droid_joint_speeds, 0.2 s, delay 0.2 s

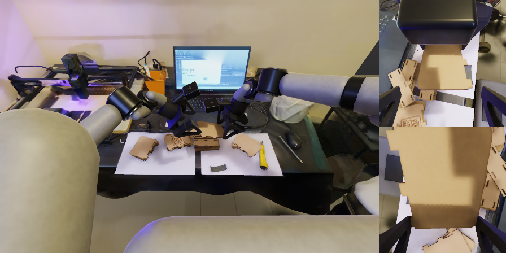R joints -57 35 -67 -87 7 24 -60, 518 -56 140, -7 34 -94, 99 16 -1, 71. L joints -15 47 -23 -124 13 35 -56, 501 44 194, 15 -75 -65, -98 -18 -1, 89. Torso joints 680. Base. Camera 63 60 624, 70 0 -72, 0 -100 0

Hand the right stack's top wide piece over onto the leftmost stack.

[0.00, 0.00, 0.00, 0.00, 0.00, 0.00, 0.00, 0.28, 0.00, -0.08, -0.05, 0.05, -0.07, -0.02, 0.03, 0.01, 0.000, 0.000, 0.000, 0.00]
